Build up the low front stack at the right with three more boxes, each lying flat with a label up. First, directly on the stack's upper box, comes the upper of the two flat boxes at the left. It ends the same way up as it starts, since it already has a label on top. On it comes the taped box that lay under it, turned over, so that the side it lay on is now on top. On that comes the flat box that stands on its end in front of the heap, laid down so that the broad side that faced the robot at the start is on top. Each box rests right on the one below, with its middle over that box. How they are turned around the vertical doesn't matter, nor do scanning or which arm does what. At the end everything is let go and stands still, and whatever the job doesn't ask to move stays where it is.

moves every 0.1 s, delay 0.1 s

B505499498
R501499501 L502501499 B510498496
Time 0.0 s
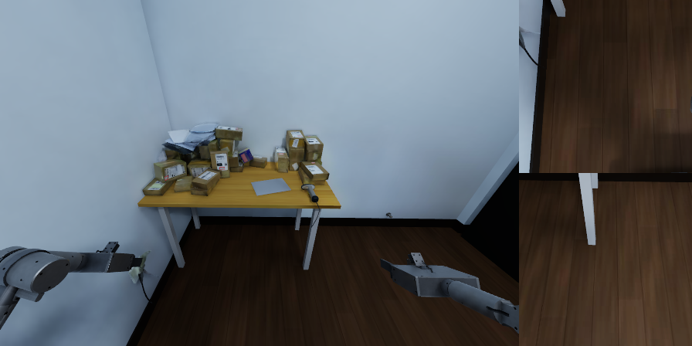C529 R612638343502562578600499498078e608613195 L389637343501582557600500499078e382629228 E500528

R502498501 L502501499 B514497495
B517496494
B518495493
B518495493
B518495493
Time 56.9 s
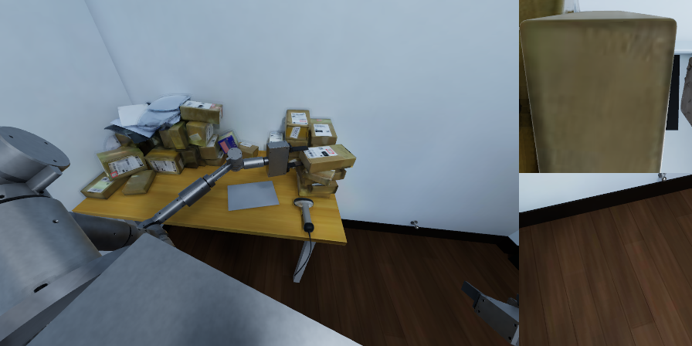C540 R649634282534562570590499457078e584609149 L554611406598500522500400500070e418624322 E524540

L493500498
L485500497
L470500493
L458498490
L451491490500500500508
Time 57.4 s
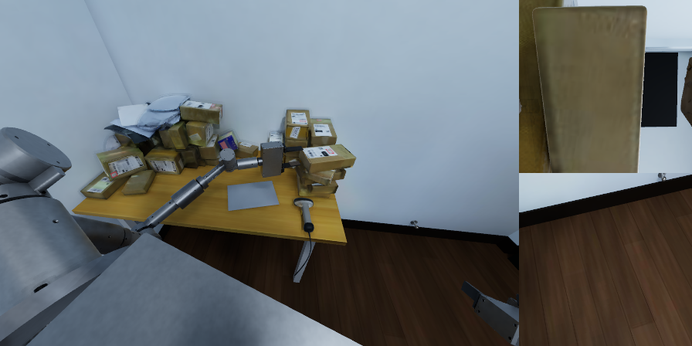C540 R649634282534562570590499457078e584609149 L546610403598499521499400500070e412625319 E524540

L449483490500500500508
L462485492
L475491495
L488496498
L497499499
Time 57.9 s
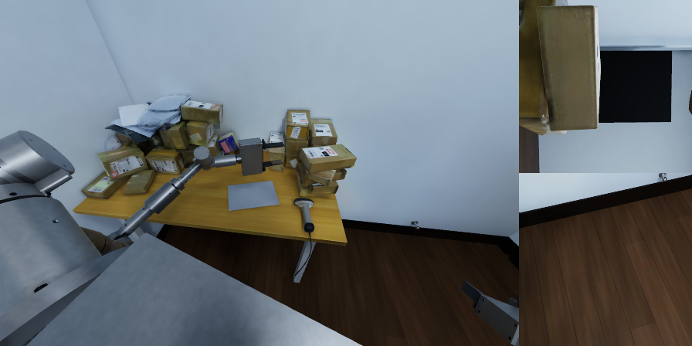C540 R649634282534562570590499457078e584609149 L527604399598499521499400500077e399625313 E524540

hold
hold
hold
hold
hold
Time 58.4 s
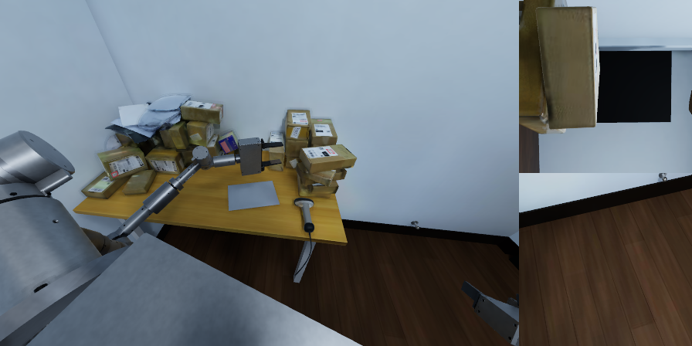C540 R649634282534562570590499457078e584609149 L526604399598499521499400500077e398625312 E524540

hold
hold
hold
hold
hold
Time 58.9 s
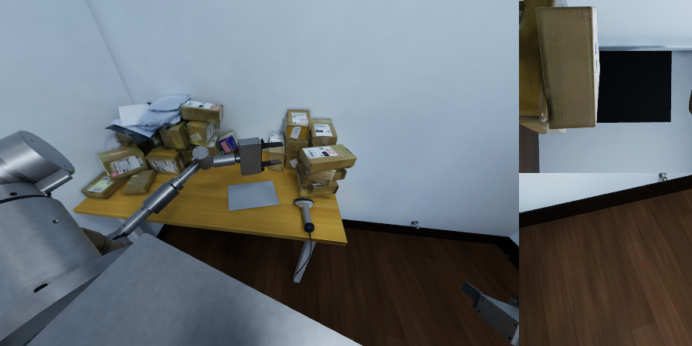C540 R649634282534562570590499457078e584609149 L526604399598499521499400500077e398625312 E524540

hold
hold
hold
hold
hold
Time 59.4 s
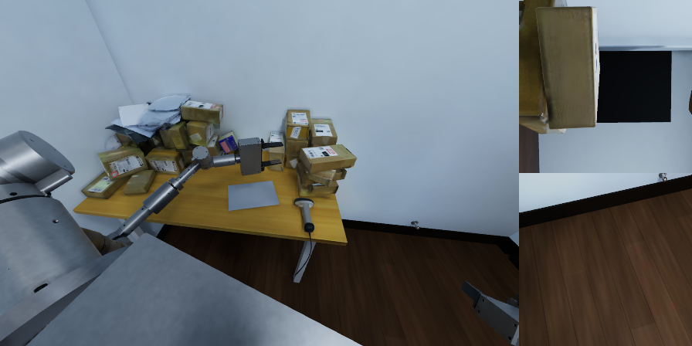C540 R649634282534562570590499457078e584609149 L526604399598499521499400500077e398625312 E524540

done
